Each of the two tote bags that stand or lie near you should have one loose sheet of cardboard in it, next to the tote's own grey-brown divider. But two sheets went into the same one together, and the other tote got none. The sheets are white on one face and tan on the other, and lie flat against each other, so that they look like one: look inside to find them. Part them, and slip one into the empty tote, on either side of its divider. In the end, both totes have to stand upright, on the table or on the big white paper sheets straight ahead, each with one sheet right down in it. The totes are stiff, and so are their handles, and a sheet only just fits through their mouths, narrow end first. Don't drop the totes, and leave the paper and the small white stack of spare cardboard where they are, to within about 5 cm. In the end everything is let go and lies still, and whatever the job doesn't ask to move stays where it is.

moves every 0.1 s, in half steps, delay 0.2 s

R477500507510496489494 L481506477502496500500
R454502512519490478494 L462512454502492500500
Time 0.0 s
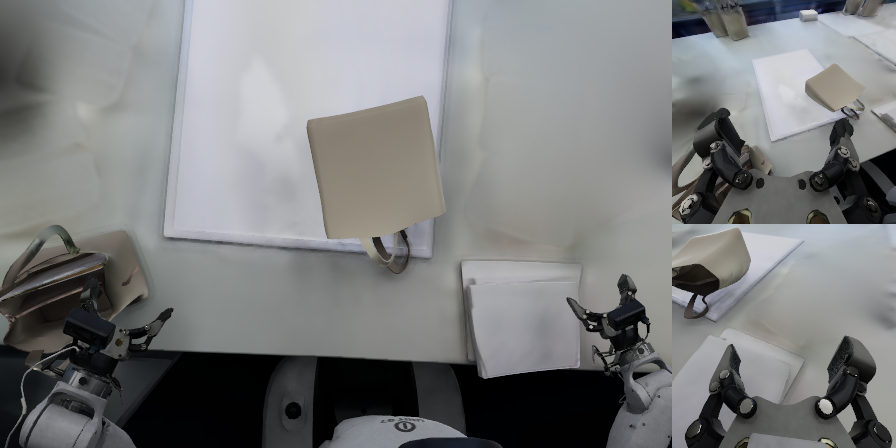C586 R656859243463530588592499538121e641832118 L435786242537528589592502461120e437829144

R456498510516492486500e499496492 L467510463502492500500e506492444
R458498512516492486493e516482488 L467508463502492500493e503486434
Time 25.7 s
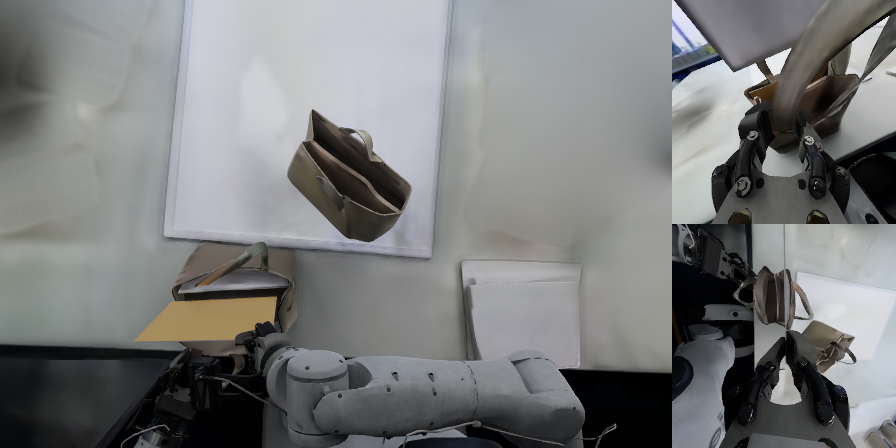C586 R481766223456588518495477597001e583735204 L452838208537509592589524462030e462798087

R504460545487502508500 L500500500500500500523
R504452557484506512500 L500500500500500500520
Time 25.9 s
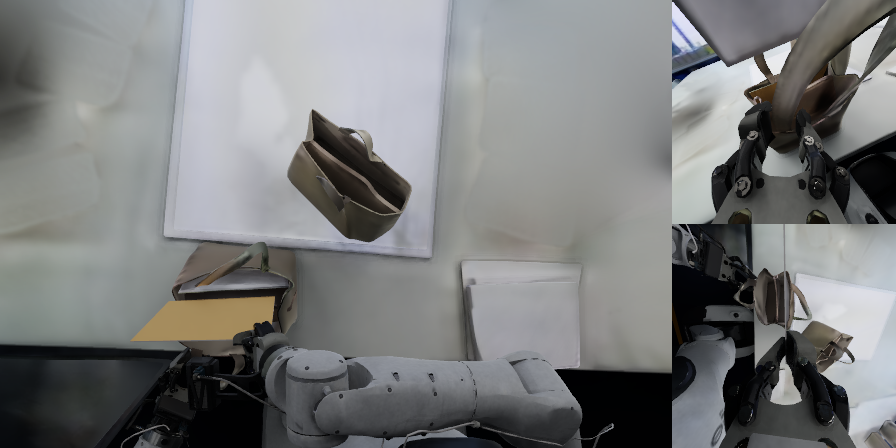C586 R481765224456588517494479598001e582736204 L452838208537509592589524462032e462798087

R501470535489504509500e498488488
R515478534490506511500e523482495
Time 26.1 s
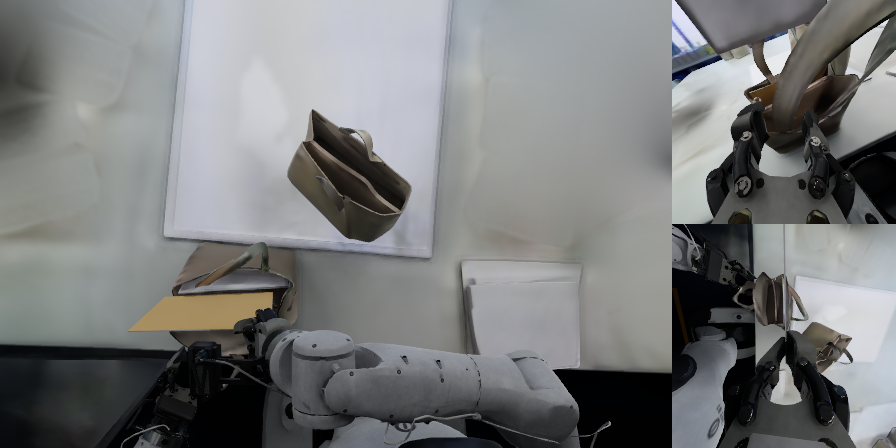C586 R482760230452587513497484599001e581736204 L452838208537509592589524462052e462798087

R535476553494512513500
R546472563492514515500
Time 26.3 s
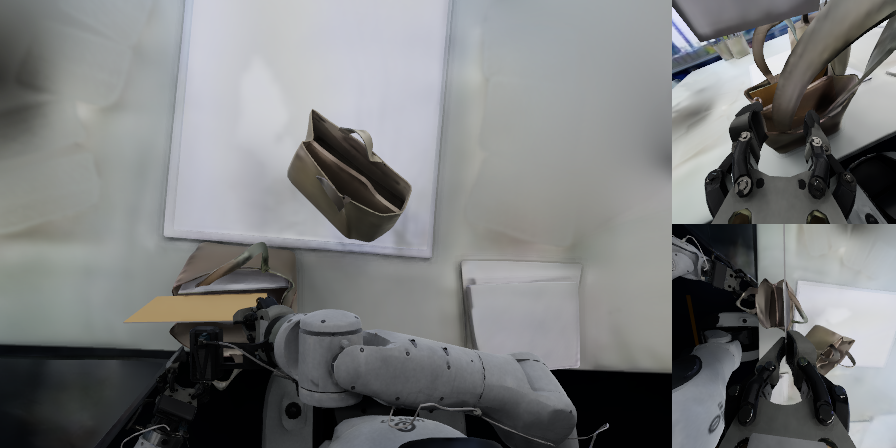C586 R482758232449586510499488599001e583735204 L452838208537509592589524462052e462798087

R529486536493508509500
R536488529497510510500e548486503 L494498483
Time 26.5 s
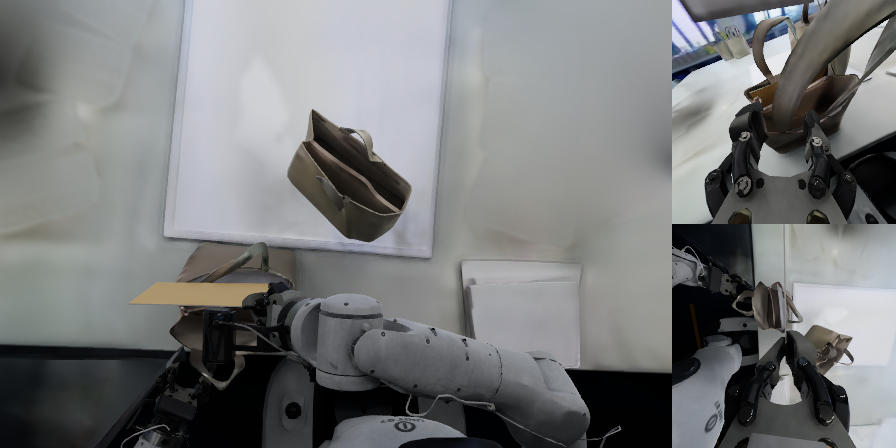C586 R487754239445583511505490599001e586734205 L452838208537509592589524462052e462798087

R548484531496514514500e569480500 L486496468
R566478546498518512500 L480500459
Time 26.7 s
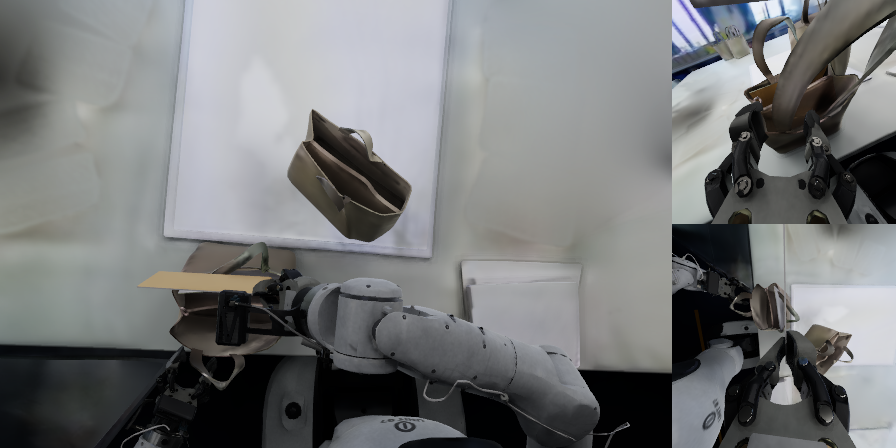C586 R489753241442581510507493599001e592734206 L452837207538508592589525461052e463797087

R544488528499512508500 L484504469
R544488520501512508500 L486494472
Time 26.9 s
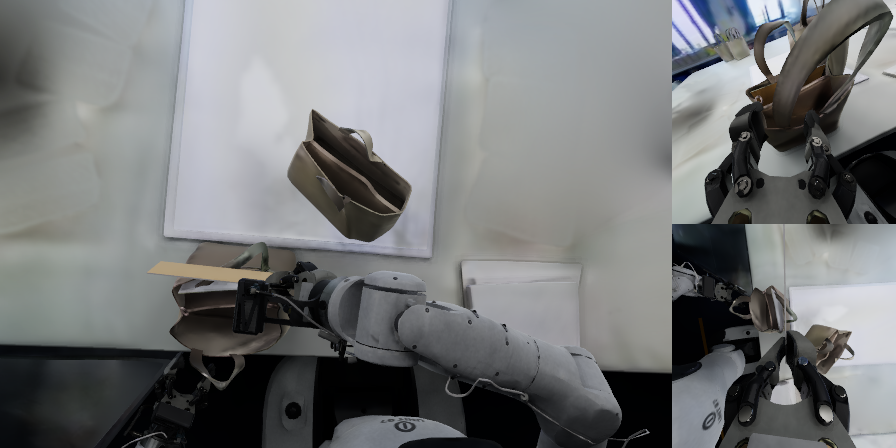C586 R496751246439578514515494599001e598732206 L450837203538508592589525461052e463795086

R556486520501514508500 L485484466
R569480528501518510500 L481480461
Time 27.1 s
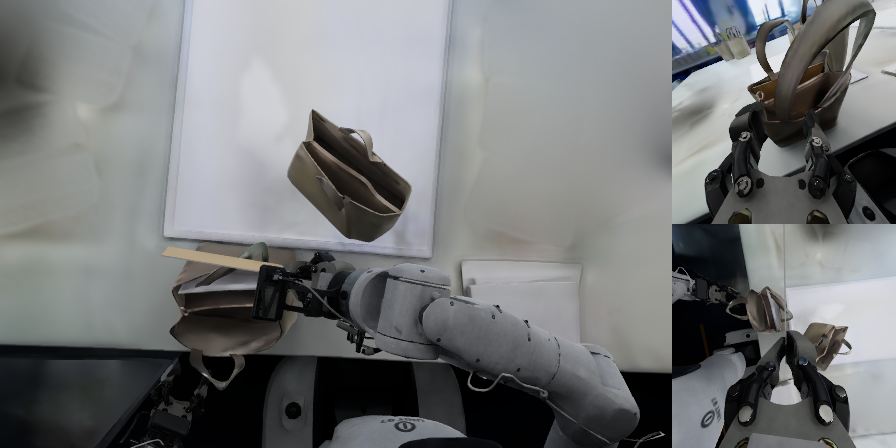C586 R499750247437576516519494598001e604732206 L449836201538508592589524462052e464793085

R548488519501512508500e553490485 L486488472e521488493
R548490515501512506500e551488481 L486486472e523490493
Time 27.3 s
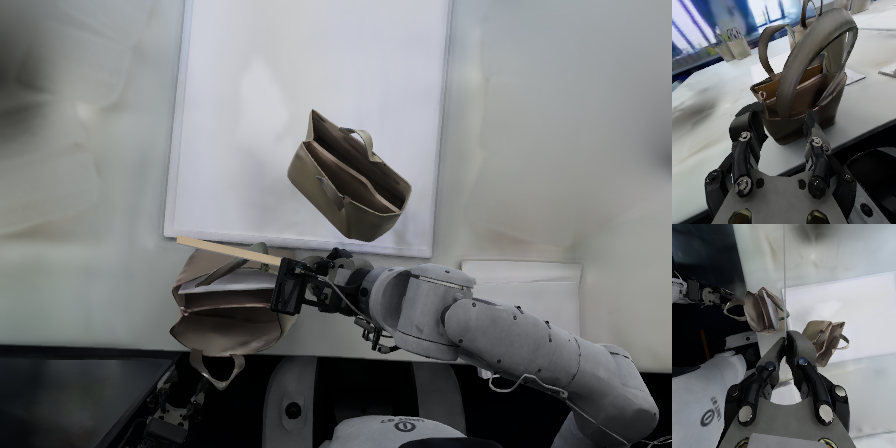C586 R506748251436574521526495597001e610732206 L448834197538508592589524462052e466790084

R560488517503516505500 L484476469
R572484522503520506500 L481474463
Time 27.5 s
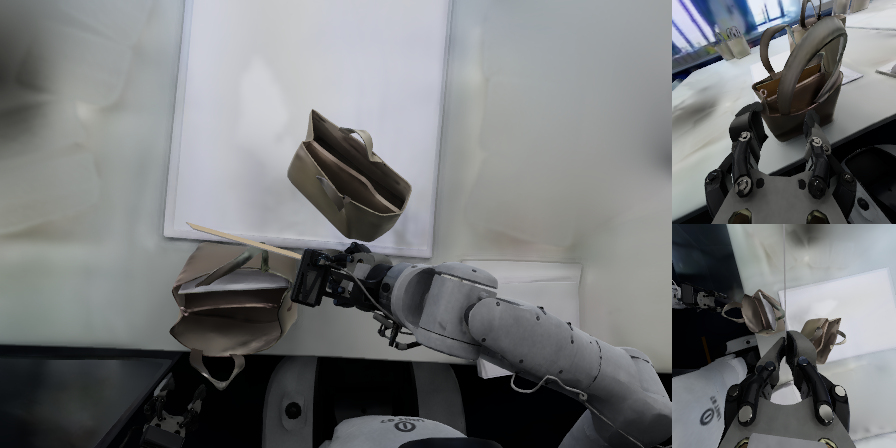C586 R510747252435572524529495595001e616731204 L447832195538508592589524461052e468789083

R549490513501514504500 L486482472
R548494515502514502500 L492496487
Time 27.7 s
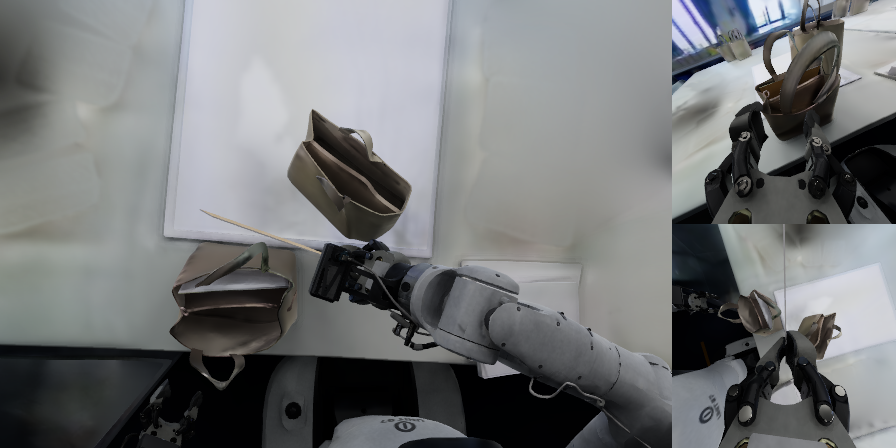C586 R518745254435570529537495593001e621731203 L446829191538508592589524462052e469787082

R560496519502518502500 L499500496
R571494524502522502500 L498502498e510510499
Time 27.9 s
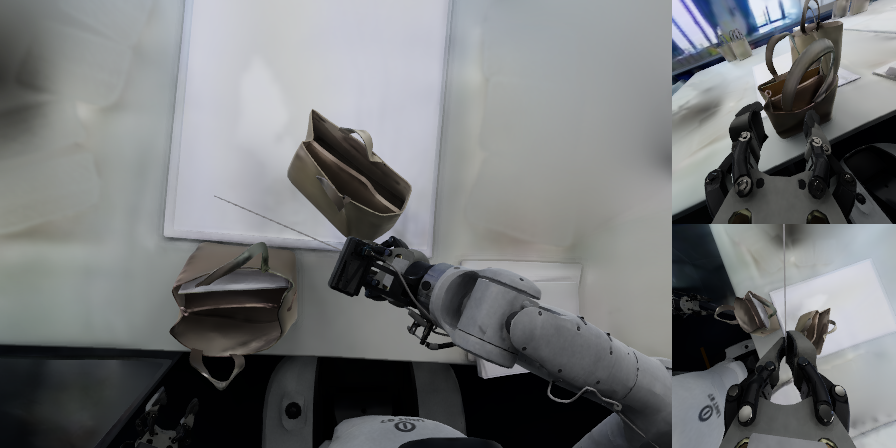C586 R522744256436569532541495591001e626731201 L445828190537509592589524462052e470785082

R548496515502514500500 Le510510499
R541508524499514494500
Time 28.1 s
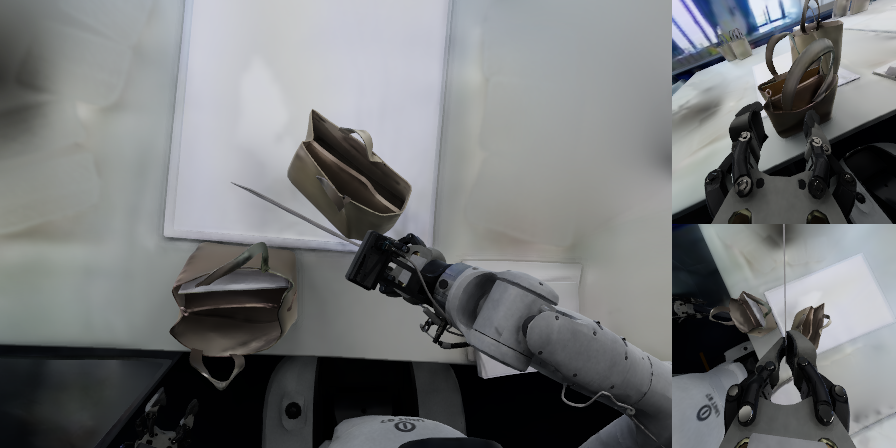C586 R529743259438568538548495587001e630731199 L445828189538509592589524461052e470786082

R547522537497518490500
R556526546495522489500
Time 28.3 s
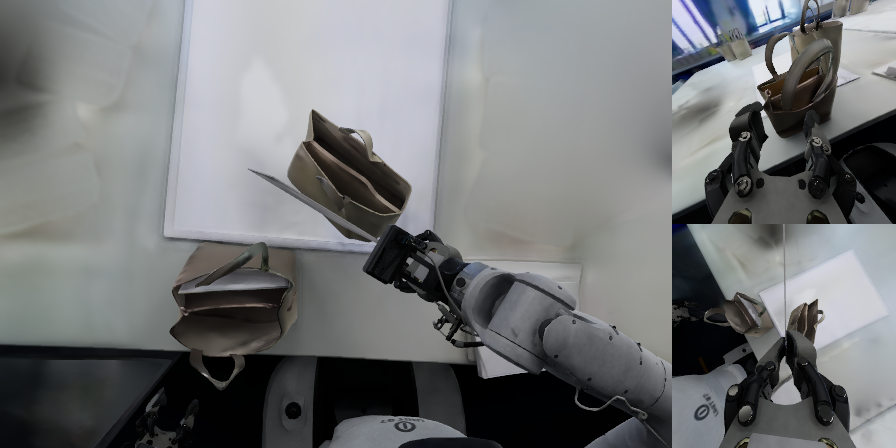C586 R533744260441569541552495585001e632731198 L445828189537509592589524462052e471786082

R537516527497514494500
R514524532493508489500
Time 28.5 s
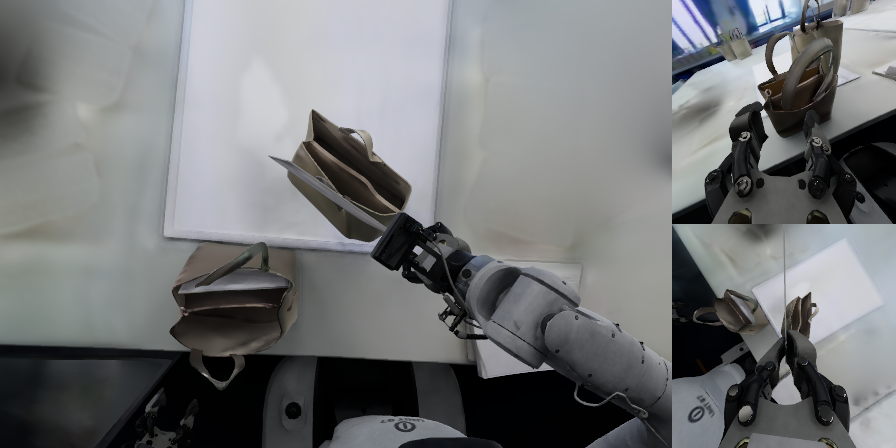C586 R539747265447572544558494581001e632731198 L445828189537509592589524462052e471786082

R502542543488506482500
R499554550487508480500e437490517
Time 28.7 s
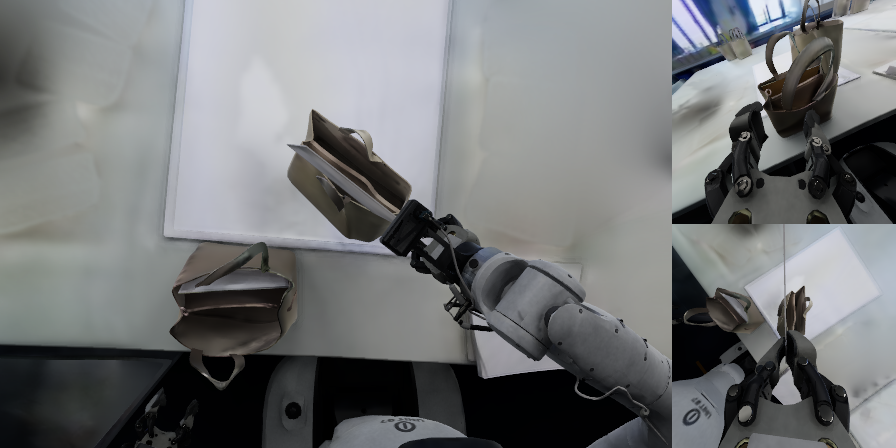C586 R541748268450574545560493579001e630731199 L445829189537509592589524462052e471786082

R499540536492506487500e454490508
R496528530493504489500
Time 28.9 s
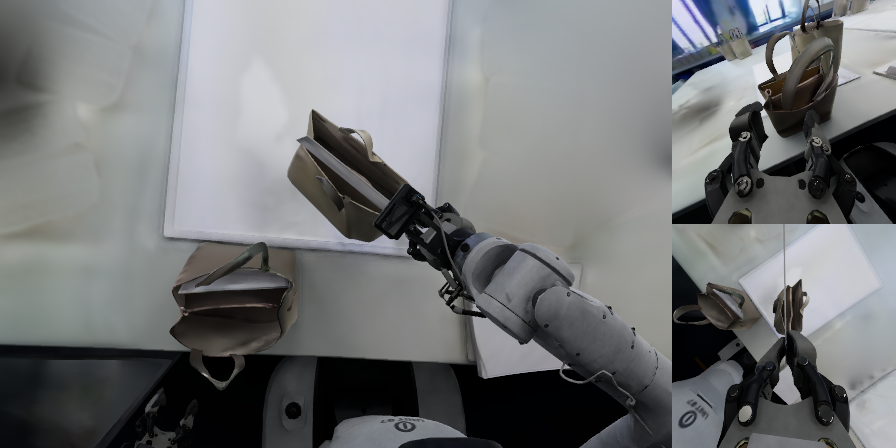C586 R540753273456580542562493578001e625730200 L445828189537509592589524462052e471786082

R492526525491502491500
R489532523491500491500
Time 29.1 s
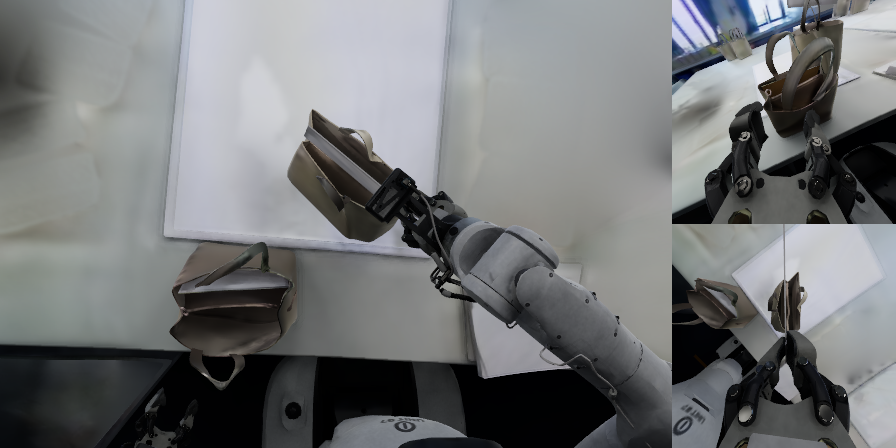C586 R540756276460582541563492577001e620730202 L445828189537509592589524462052e471786082

R491526519493500493500
R494520515495500493500e464496501
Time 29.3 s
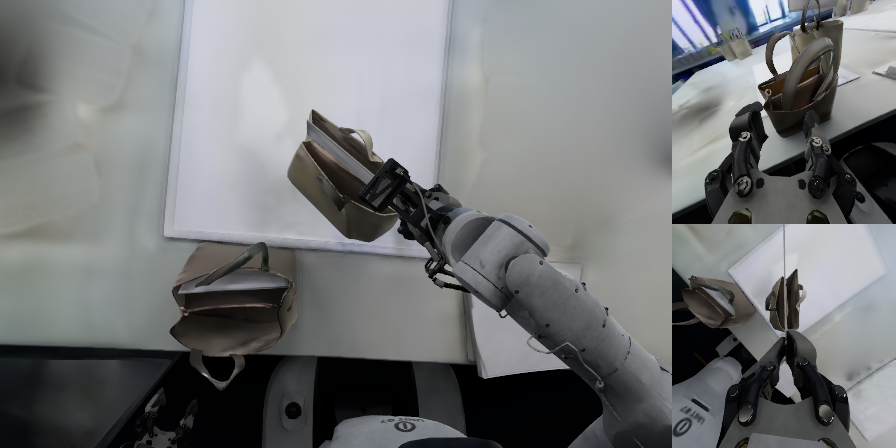C586 R539759278463585539563492577001e617730203 L445828189537509592589524462052e471786082

R496518514495500495500e468492498
R498512512499502494500
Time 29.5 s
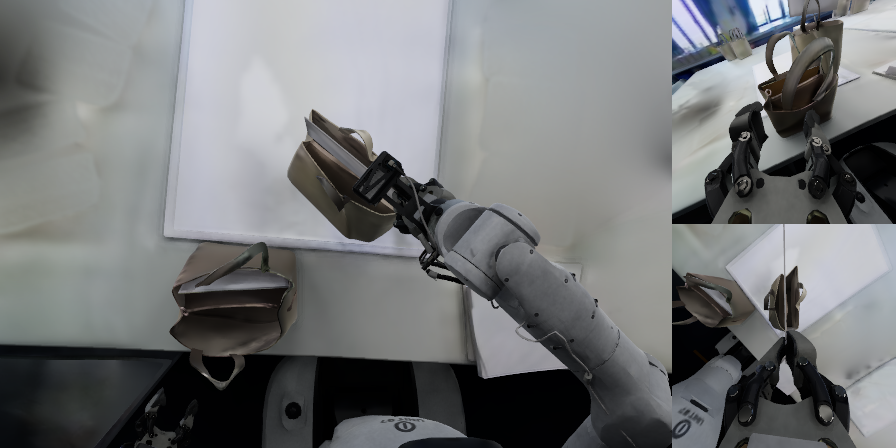C586 R538761279464586536562493578001e613730204 L445828189537509592589524462052e471786082

R499508510
R497508506499500496500
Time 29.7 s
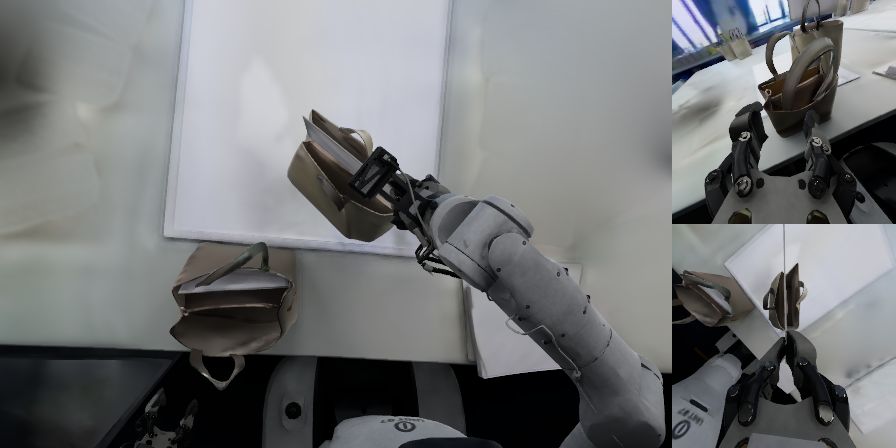C586 R538762281466587536563492577001e611730204 L445828189537509592589524462052e471786082

R499510508
R497512508496500497500
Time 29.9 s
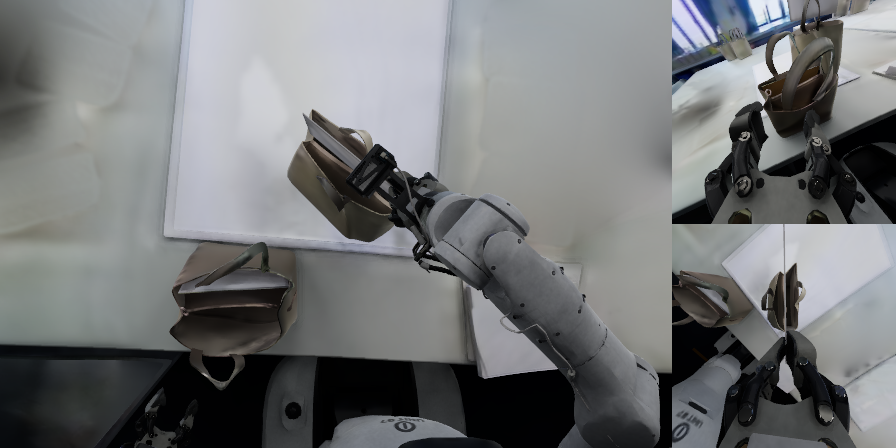C586 R538762281467587536563492577001e609730204 L445828189537509592589524462052e471786082

R497510506e476496497
R497508504e483494494
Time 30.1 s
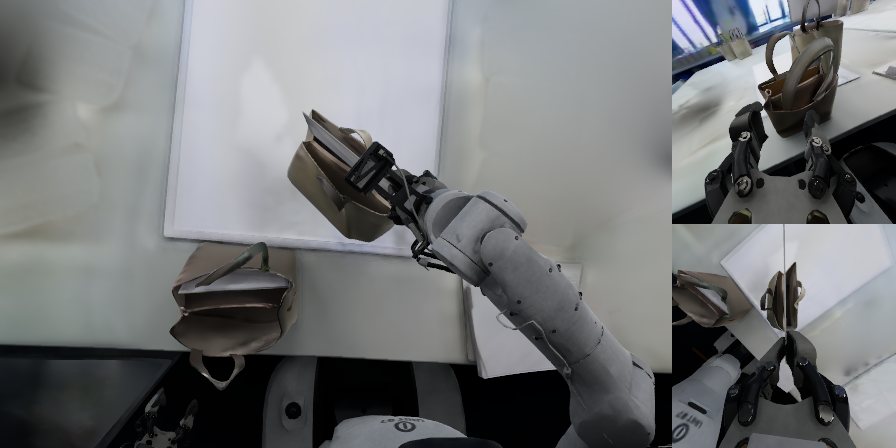C586 R538763282468588536563492577001e608730205 L445828189537509592589524462052e471786082

R504500503
hold
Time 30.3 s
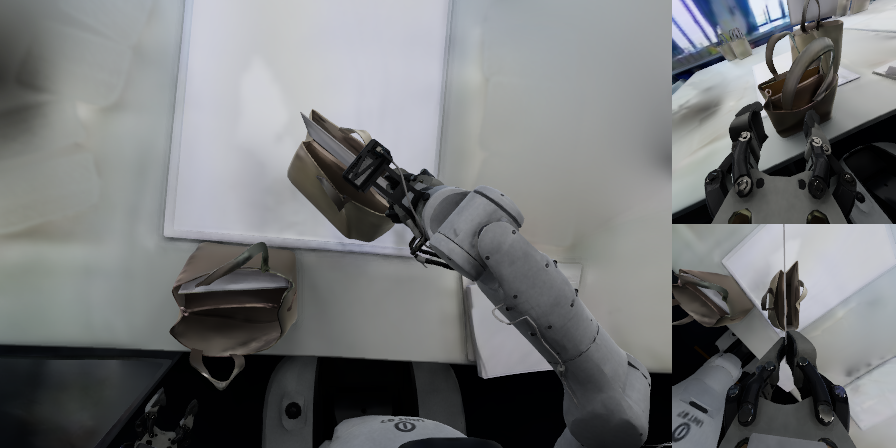C586 R537764282468588535563492577001e606730204 L445828189537509592589524462052e471786082

hold
hold
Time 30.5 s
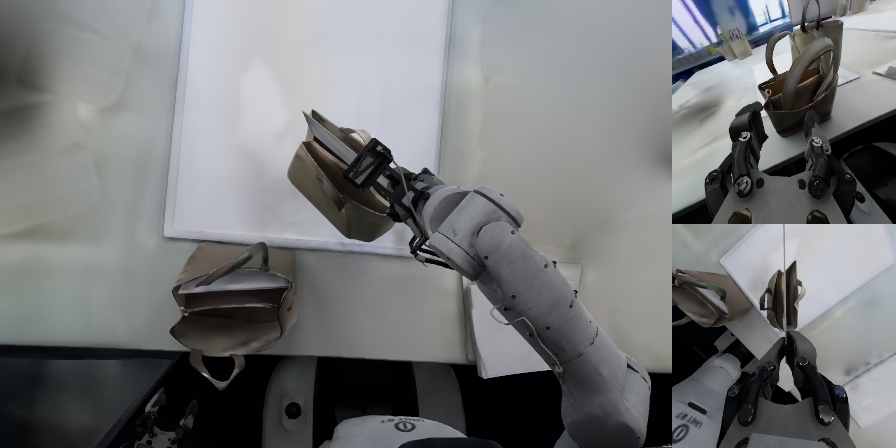C586 R538764283468588535563492577001e606730204 L445828189537509592589524462052e471786082

hold
R511512508498498498500
R522524517
R524540519
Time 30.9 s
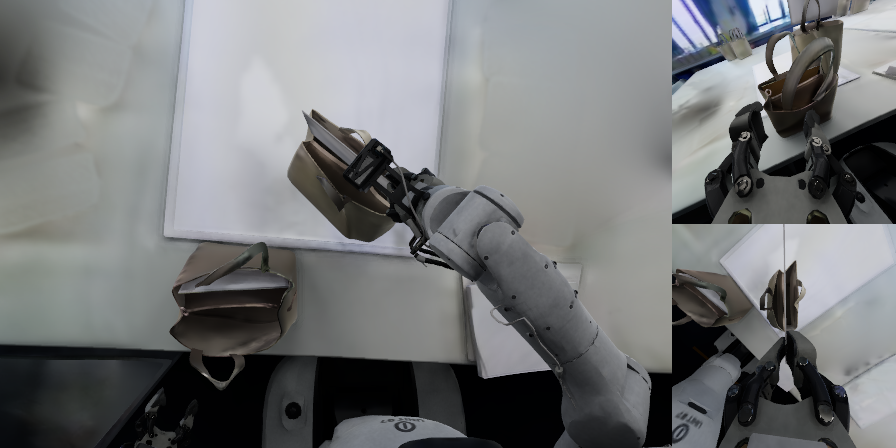C586 R538764283468588535562492578001e606730204 L445828189537509592589524462052e471786082

R518548513
R511564508
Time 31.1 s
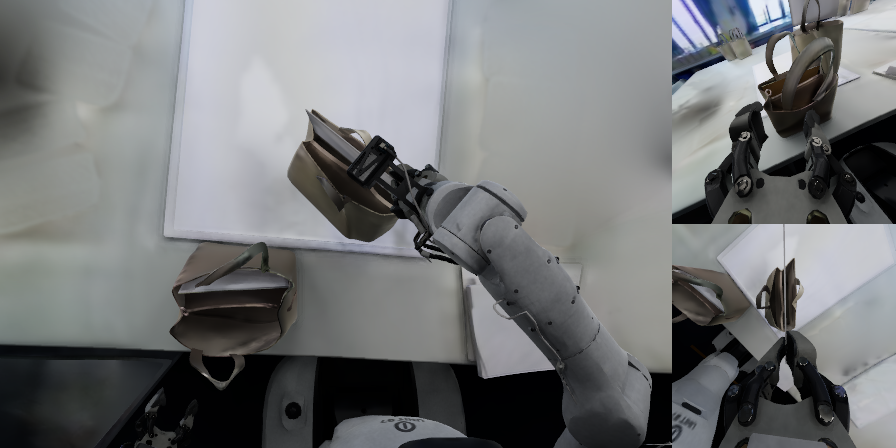C586 R540767285469588535562492578001e608731205 L445828189537509592589524462052e471786082

R509574507496500499500
R508558503
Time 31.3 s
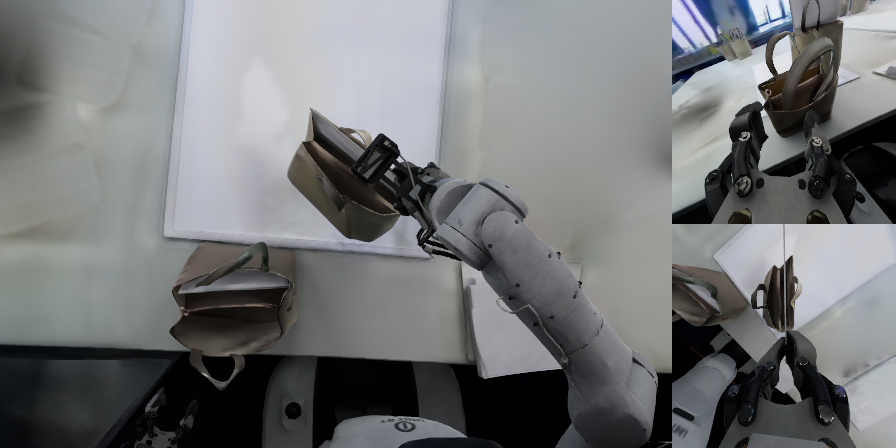C586 R541773286468588535562492578001e610732206 L445828189537509592589524462052e471786082

R508556503
R505564505498500502500
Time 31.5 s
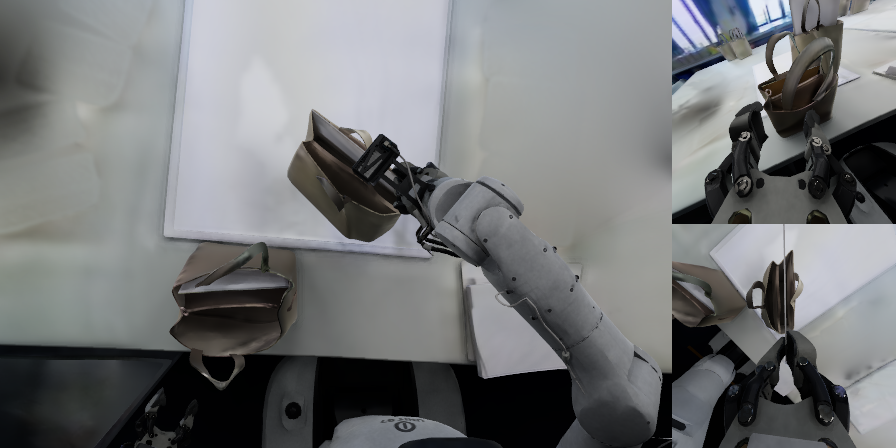C586 R542779286469589533562493578001e612733207 L445828189537509592589524462052e471786082

R508578503
R508578503496500501500
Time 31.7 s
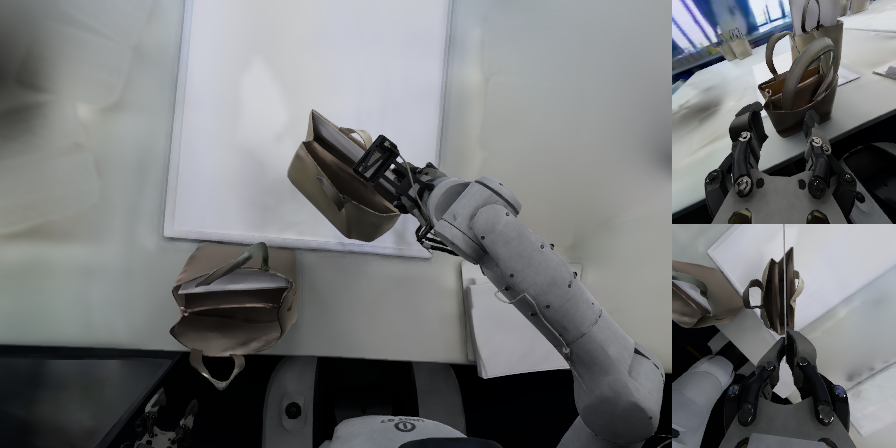C586 R542784287468589533562493578001e614734208 L445828189537509592589524462052e471786082

R506578503
R506578503496500501500
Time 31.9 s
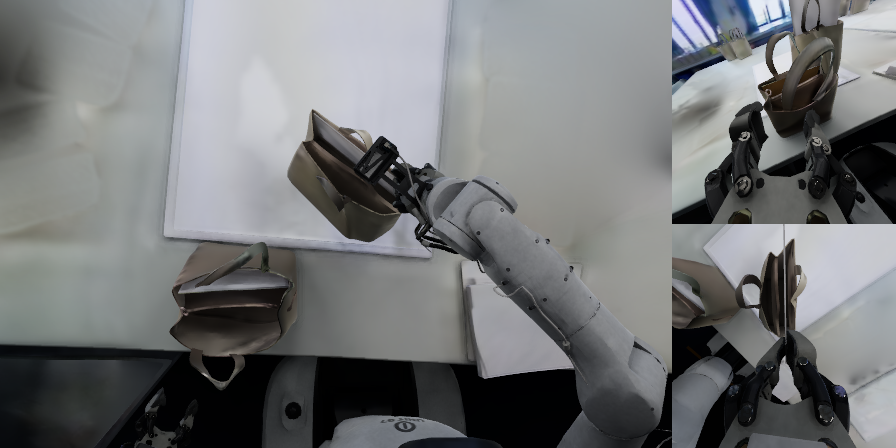C586 R543792288467589533562494578001e615736209 L445828189537509592589524462052e471786082

R504578501
R506578501494502501500
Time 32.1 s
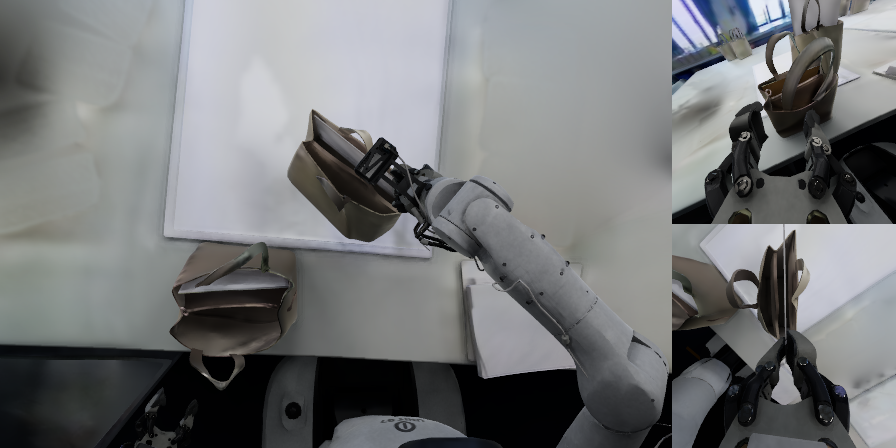C586 R543799288467589532562495579001e617738210 L445828189537509592589524462052e471786082

R504574499e513542524
R504576501e515546524
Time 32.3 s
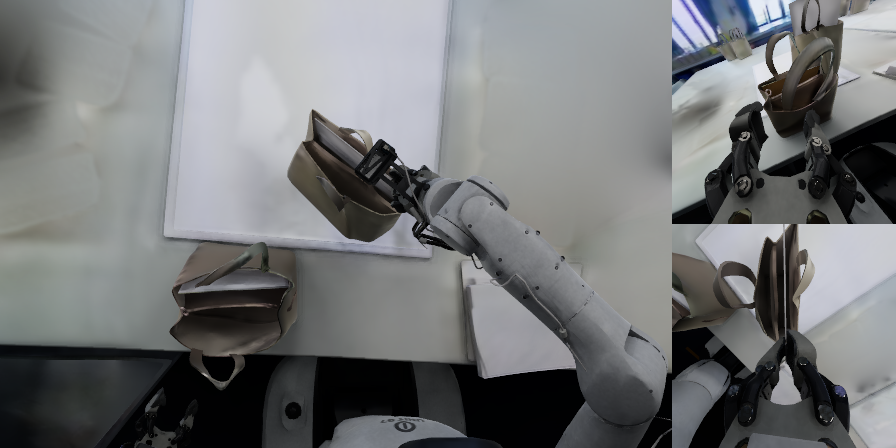C586 R543806288466589531562497578001e618741212 L445828189537509592589524462052e471786082

R497574495496498501500
R499562496
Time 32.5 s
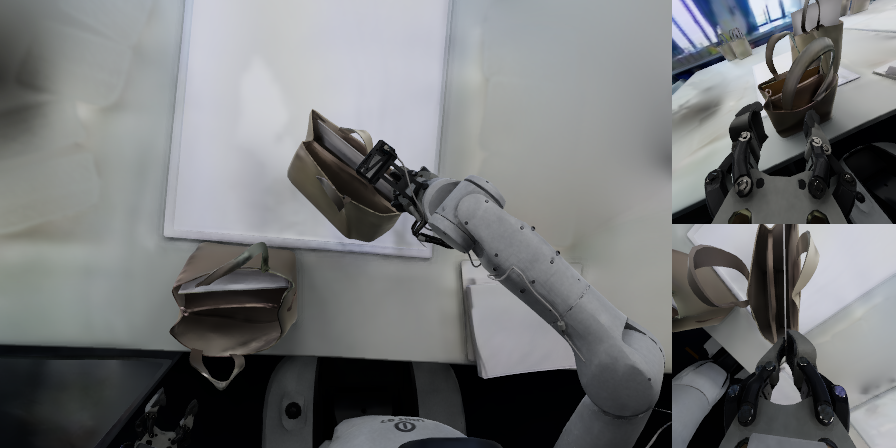C586 R544813289467589531563497578001e619745214 L445828189537509592589524462052e471786082

R500550498496500499500
R500544498
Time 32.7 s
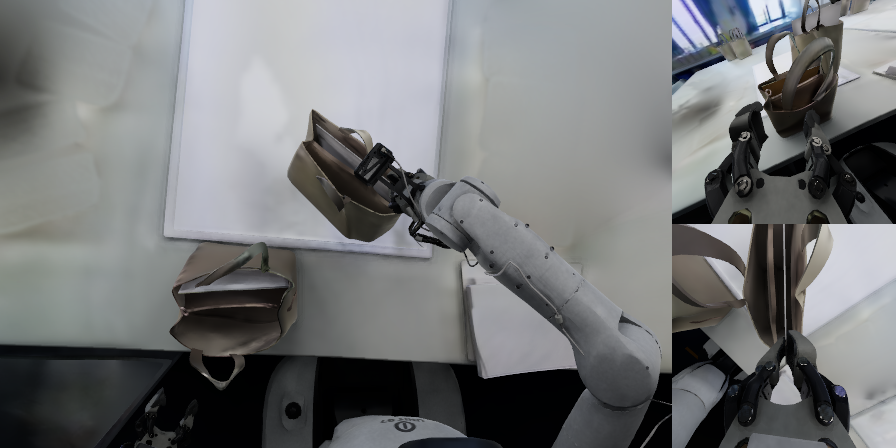C586 R544819289466589529562498578001e619748216 L445828189537509592589524462052e471786082

R500538498
R500532498
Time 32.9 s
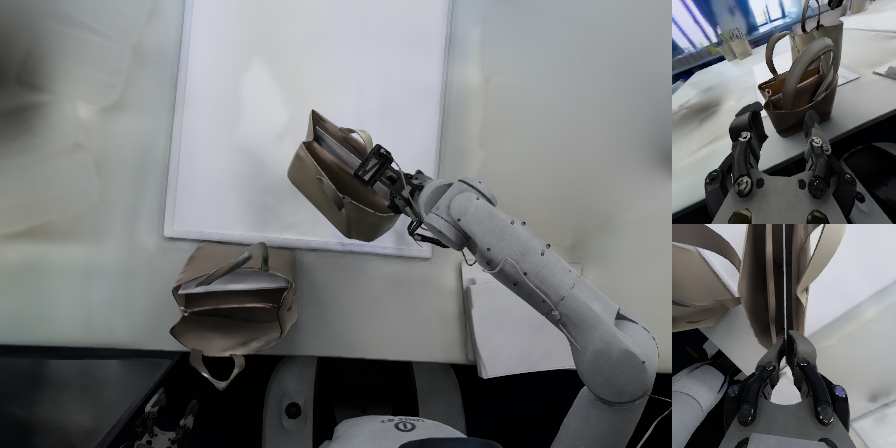C586 R544823289466590528562499578001e619749217 L445828189537509592589524462052e471786082

R500520498
R500516498
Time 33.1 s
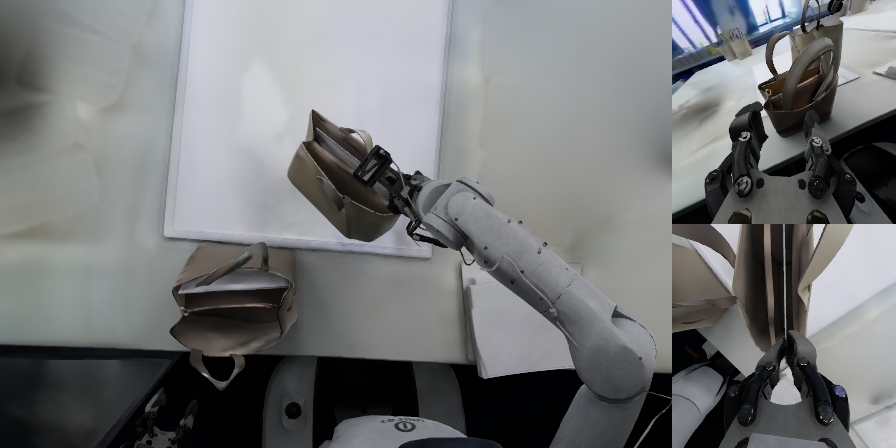C586 R544826289466590528562499578001e619751217 L445828189537509592589524462052e471786082

R500516498
R500520498
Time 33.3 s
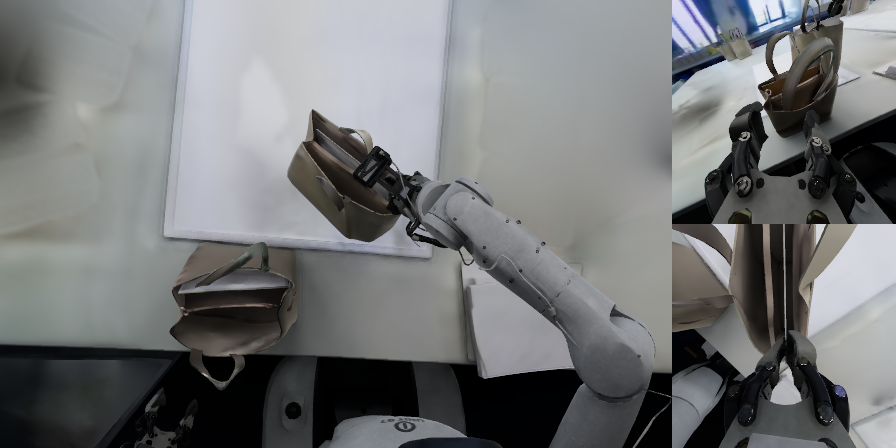C586 R544827289466590528562499578001e619751217 L445828189537509592589524462052e471786082

R500520498e503518506
R500520498e503518506
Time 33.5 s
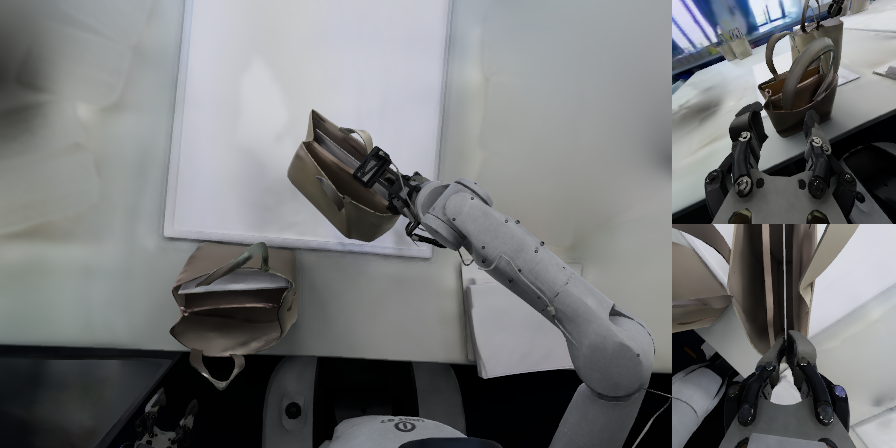C586 R544829289466590528562499578001e619752218 L445828189537509592589524462052e471786082

R499516496
R498510498
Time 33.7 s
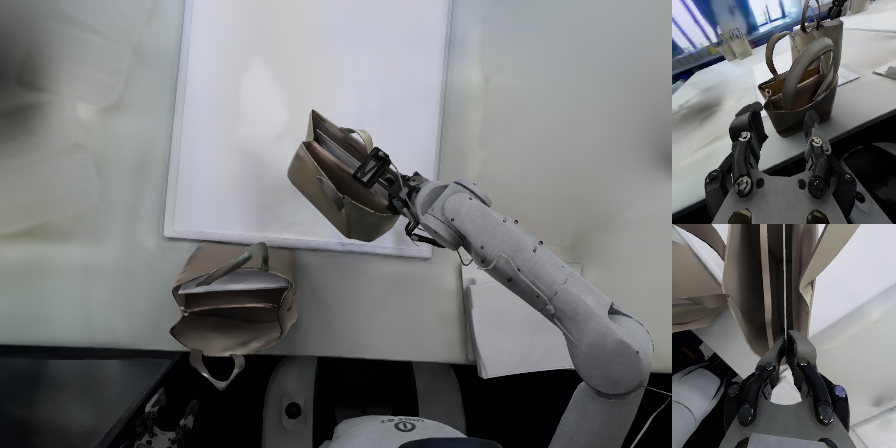C586 R544831289467590528562498578001e620753218 L445828189537509592589524462052e471786082

R500504500
hold
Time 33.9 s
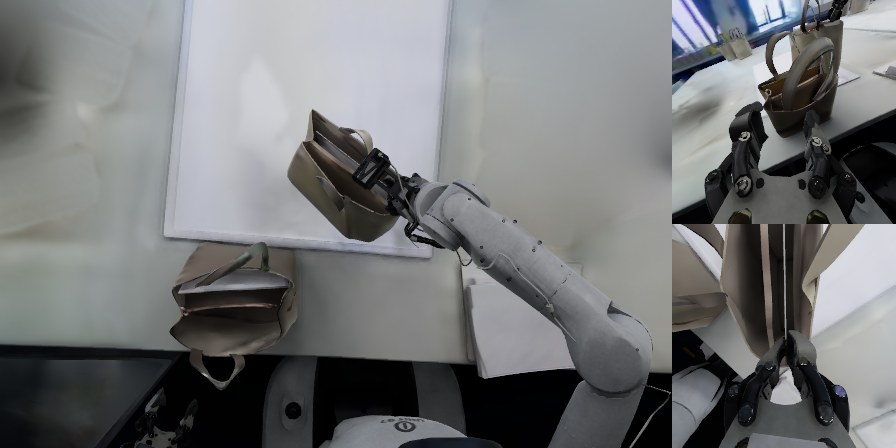C586 R544831288466590528562499578001e620754218 L445828189537509592589524462052e471786082

hold
hold
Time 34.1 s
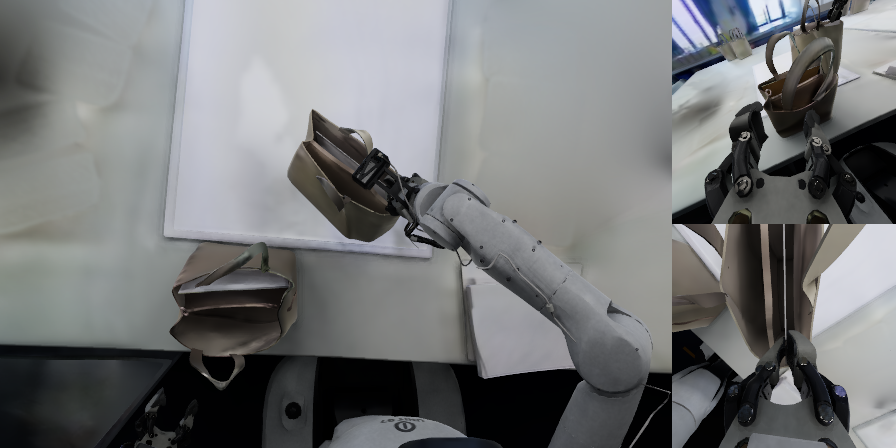C586 R544831288466590528562499578001e620754218 L445828189537509592589524462052e471786082

R500502500498500500514
R500500500498500500508
R498500500500500500505
